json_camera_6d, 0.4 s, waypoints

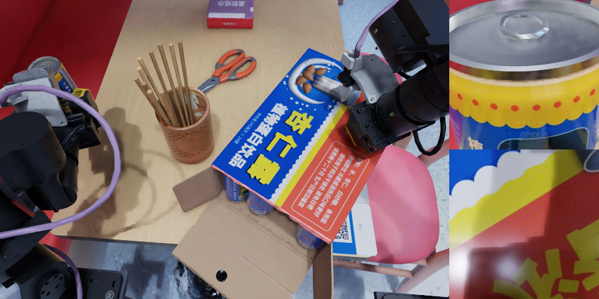R 216 -27 503, -9 22 97, 91 -37 17, 0. L -262 -80 506, -26 -75 61, 96 -24 11, 50. Camera 581, -5 -51 -86
{"right": {"position": [0.216, -0.027, 0.503], "rotation": [-0.401, -0.902, 0.162, 0.911, -0.375, 0.171], "gripper": 0.000}, "left": {"position": [-0.262, -0.080, 0.506], "rotation": [-0.063, -0.620, -0.782, 0.963, -0.242, 0.114], "gripper": 0.050}}

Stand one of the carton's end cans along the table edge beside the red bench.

{"right": {"position": [0.216, -0.027, 0.503], "rotation": [-0.401, -0.901, 0.163, 0.911, -0.375, 0.172], "gripper": 0.000}, "left": {"position": [-0.263, -0.138, 0.537], "rotation": [-0.055, -0.610, -0.790, 0.986, -0.156, 0.052], "gripper": 0.034}}
